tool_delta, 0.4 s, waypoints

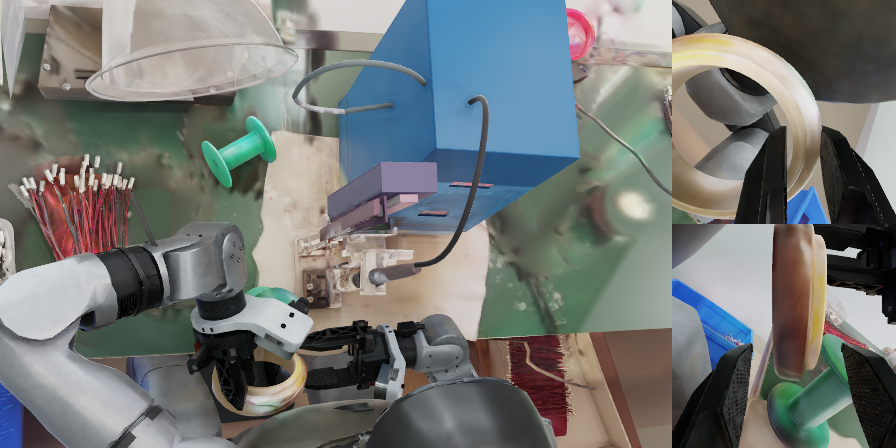R 204 781 -44, -99 6 -12, -13 -61 78, 49. L 130 742 -75, 28 45 -85, -55 -65 -53, 16. Camera 852, 29 94 15, 95 -30 0

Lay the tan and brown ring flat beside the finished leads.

R501502473502496500501 L472511497501498499484
